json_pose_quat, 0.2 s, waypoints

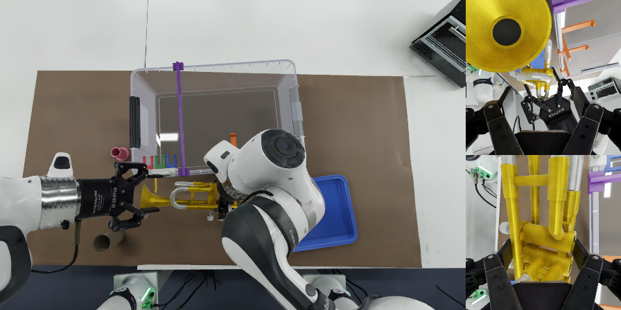R 425 41 267, -27 33 -90, 96 7 -26, 77. L 437 176 362, 5 -66 -75, 98 -10 16, 76. Camera 460 4 891, 13 -1 -99, 1 -100 1
{"right": {"position": [0.425, 0.041, 0.267], "rotation": [0.217, -0.683, -0.697, -0.025], "gripper": 0.077}, "left": {"position": [0.437, 0.176, 0.362], "rotation": [0.287, 0.713, 0.605, -0.210], "gripper": 0.076}}

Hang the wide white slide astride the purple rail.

{"right": {"gripper": 0.036}, "left": {"position": [0.424, 0.163, 0.352], "rotation": [0.308, 0.708, 0.598, -0.215]}}
